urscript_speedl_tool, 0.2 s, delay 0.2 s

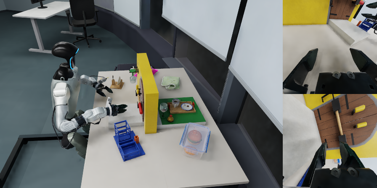R -99 783 985, 85 18 49, 32 -93 -21, 30. L -246 866 1256, 80 34 -49, -44 -23 -87, 83. Camera 909, 0 57 82, 100 0 0

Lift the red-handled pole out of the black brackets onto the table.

speedl(in_tool([0.013, 0.025, 0.052, -0.16, 0.10, -0.35]), a=5) # right
rq_move(163) # right
speedl(in_tool([0.000, 0.000, 0.000, 0.00, 0.00, 0.00]), a=5) # left
rq_move(0) # left
